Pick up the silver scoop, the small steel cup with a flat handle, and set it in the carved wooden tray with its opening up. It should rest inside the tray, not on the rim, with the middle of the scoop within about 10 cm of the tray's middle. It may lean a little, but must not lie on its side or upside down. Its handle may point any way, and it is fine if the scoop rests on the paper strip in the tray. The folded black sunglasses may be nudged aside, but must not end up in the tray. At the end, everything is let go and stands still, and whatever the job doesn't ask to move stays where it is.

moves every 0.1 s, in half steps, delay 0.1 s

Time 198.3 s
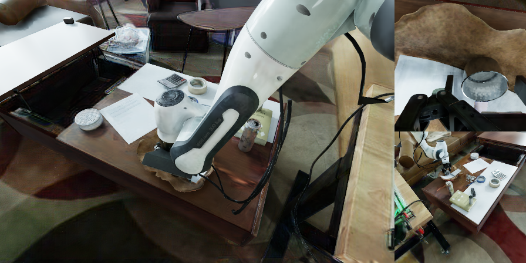C549 R484661343501600500405501531087e560510321

hold
hold
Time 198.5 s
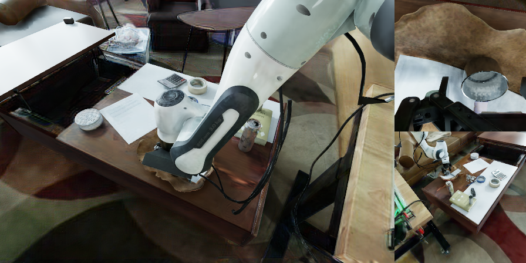C549 R484661343501600500405501531088e560510321

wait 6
R500472500
R500444500
R500400500
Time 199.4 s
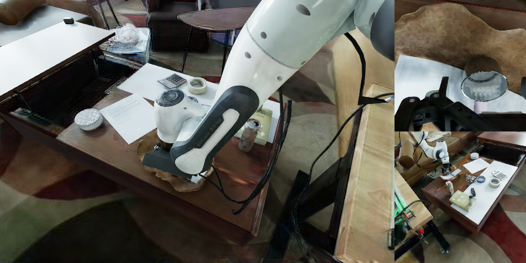C549 R484660343500600500405500531088e559509321

R506360499
R513332497
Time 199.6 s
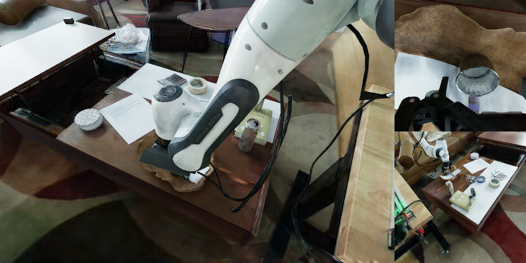C549 R482654344499600500405499532088e559504322

R522318495
R533362491
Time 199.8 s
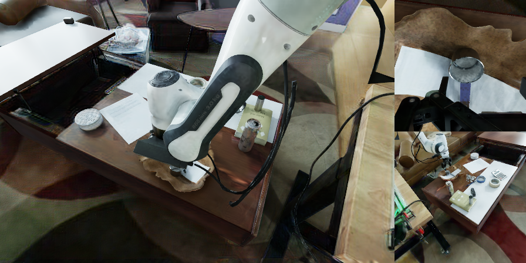C549 R479642344498600500405498532088e558494322

R542410489499498494500
R545456490499498494500
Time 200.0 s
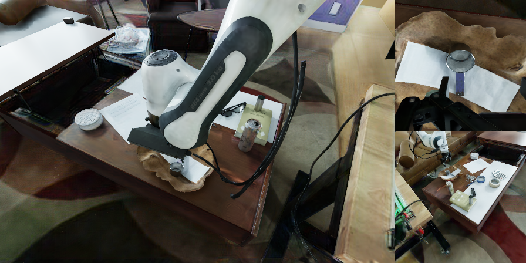C549 R479633344498600500405498533088e559486321

R543484494499498494500
R534494496
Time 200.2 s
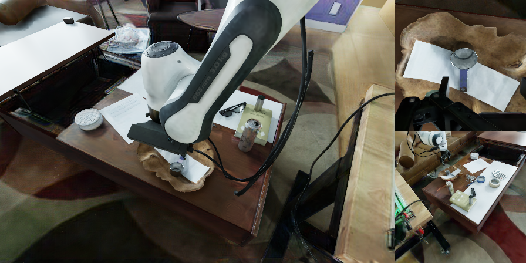C549 R482632343500600499405500533088e559483321

R523492497
R515488499
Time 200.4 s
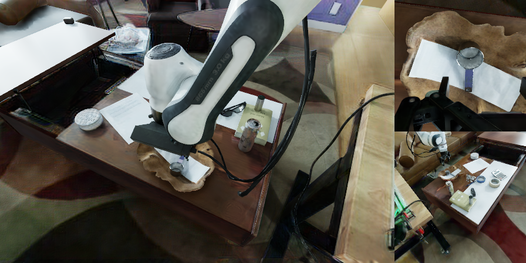C549 R484633343501600499405501533088e559482321

R506486499
R500488500
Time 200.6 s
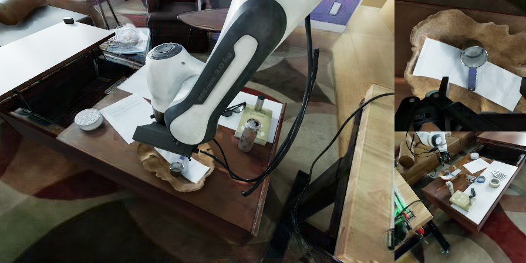C549 R485632343501600500405501532088e559481321

R498494500
hold
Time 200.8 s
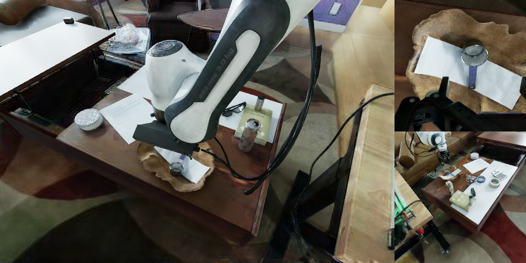C549 R485630343501600500405501531088e560480320

R498504500
R496506501
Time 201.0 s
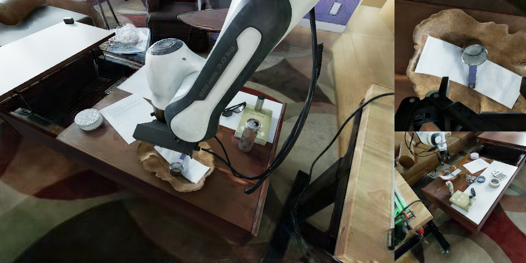C549 R485630343501600500405501531088e560480320

R496506501
R494506501
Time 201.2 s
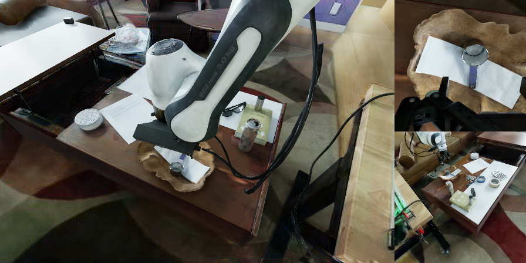C549 R485630343501600499405501532088e560480320

R494506501
R496506501
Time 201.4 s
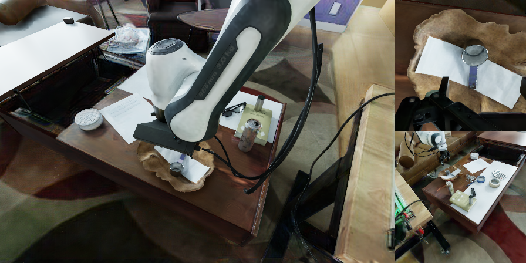C549 R485630343501600499405501532088e560480320

R496506501
R496506501
R496506501
R496506499
